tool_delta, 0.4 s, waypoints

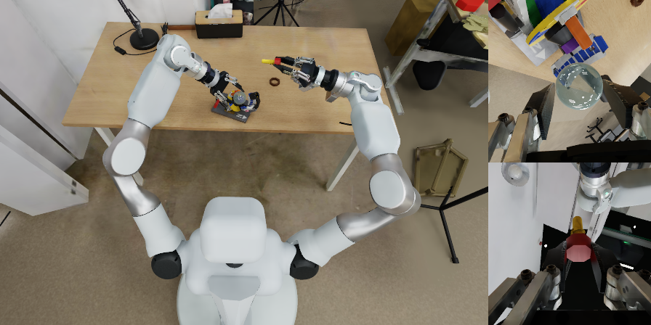R 109 559 657, -96 -23 19, -24 20 -95, 24. L -14 757 696, 66 75 7, 55 -55 63, 50. Camera 877, 1 88 48, 100 -1 0

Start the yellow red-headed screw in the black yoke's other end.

R606512470484550479488 L499501500500500500487
